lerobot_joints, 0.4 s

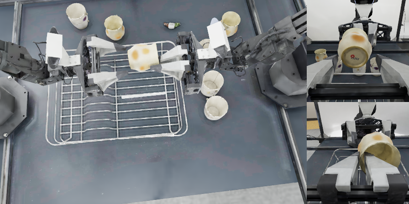R joints 1 -3 56 5 -57 -3, -10 -35 235, 0 100 5, 100 0 0, 6. L joints 2 -2 56 4 -58 -1, 11 42 228, 1 -100 8, -100 -1 0, 62. Camera -298 -9 794, 33 -2 -94, -11 -99 -2
{"right_j1.pos": 1.4, "right_j2.pos": -3.5, "right_j3.pos": 56.4, "right_j4.pos": 4.9, "right_j5.pos": -56.9, "right_j6.pos": -3.2, "right_grip.pos": 9, "left_j1.pos": 1.9, "left_j2.pos": -2.4, "left_j3.pos": 56.4, "left_j4.pos": 3.7, "left_j5.pos": -58.1, "left_j6.pos": -1.3, "left_grip.pos": 100}

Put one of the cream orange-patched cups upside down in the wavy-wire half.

{"right_j1.pos": 1.4, "right_j2.pos": -3.5, "right_j3.pos": 56.4, "right_j4.pos": 4.9, "right_j5.pos": -56.9, "right_j6.pos": -3.2, "right_grip.pos": 0, "left_j1.pos": 2.1, "left_j2.pos": 0.5, "left_j3.pos": 53.8, "left_j4.pos": 3.3, "left_j5.pos": -59.1, "left_j6.pos": -0.6, "left_grip.pos": 100}
